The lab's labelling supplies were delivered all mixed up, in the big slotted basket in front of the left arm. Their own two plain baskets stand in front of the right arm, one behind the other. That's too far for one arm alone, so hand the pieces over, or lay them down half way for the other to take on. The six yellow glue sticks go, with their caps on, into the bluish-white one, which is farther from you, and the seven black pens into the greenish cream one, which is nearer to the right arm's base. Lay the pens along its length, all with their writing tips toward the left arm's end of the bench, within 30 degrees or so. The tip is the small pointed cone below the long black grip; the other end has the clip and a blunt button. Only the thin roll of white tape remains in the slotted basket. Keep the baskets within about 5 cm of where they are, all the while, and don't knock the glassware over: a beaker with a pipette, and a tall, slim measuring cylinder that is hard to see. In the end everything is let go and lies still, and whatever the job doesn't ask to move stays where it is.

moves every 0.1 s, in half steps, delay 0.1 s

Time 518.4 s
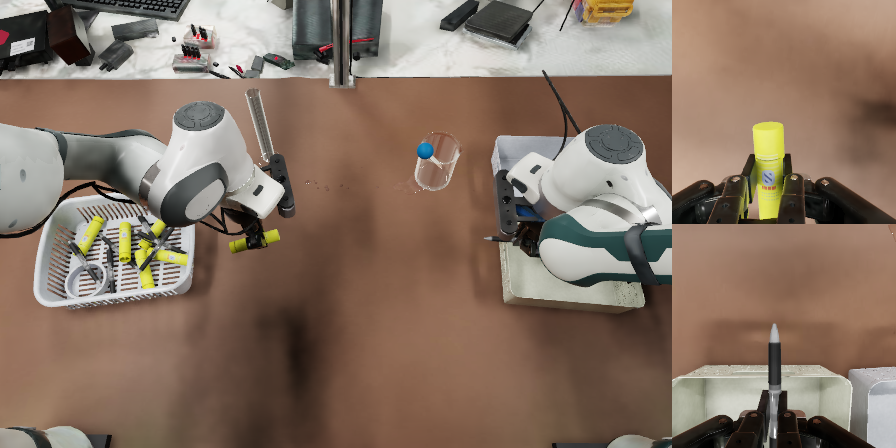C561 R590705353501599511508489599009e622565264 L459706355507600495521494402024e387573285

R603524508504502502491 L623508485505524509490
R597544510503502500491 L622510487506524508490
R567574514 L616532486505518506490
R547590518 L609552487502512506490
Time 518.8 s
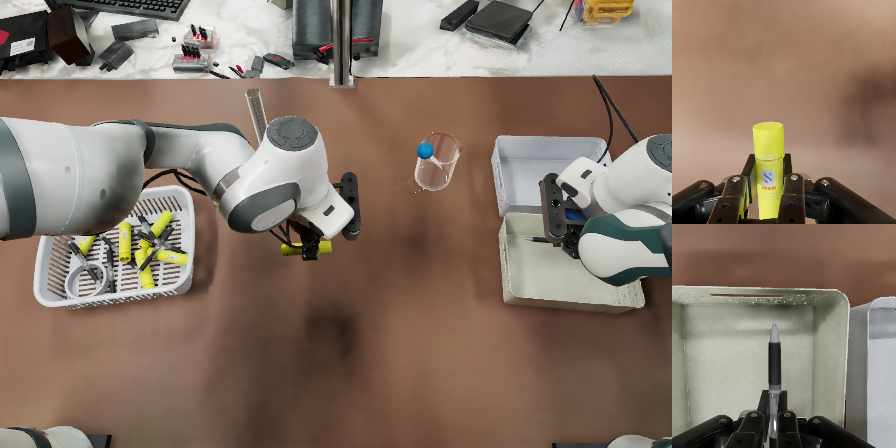C561 R611712355501599513510487599009e625565266 L486708350502600499503499400024e399582292

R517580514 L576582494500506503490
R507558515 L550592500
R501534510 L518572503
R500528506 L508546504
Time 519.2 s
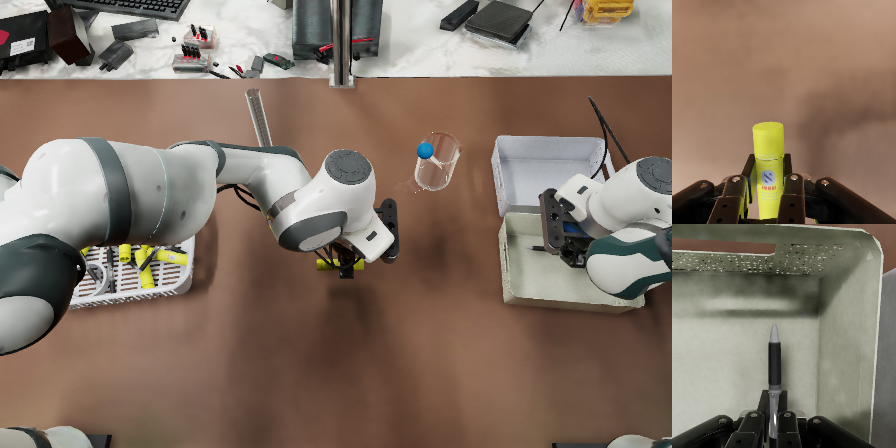C561 R616727357501599513510487599009e630571283 L500726348500600499499499400024e411596298

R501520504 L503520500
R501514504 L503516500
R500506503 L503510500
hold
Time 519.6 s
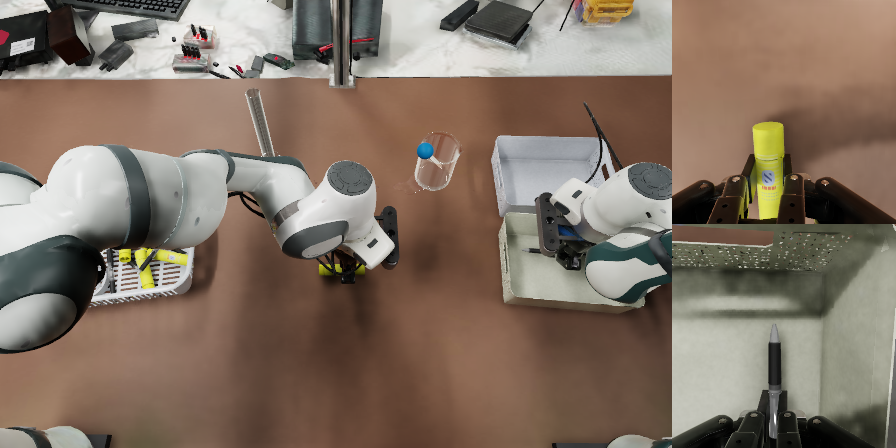C561 R616730358501599513510487599009e630573287 L500731348500600499499499400024e413599300

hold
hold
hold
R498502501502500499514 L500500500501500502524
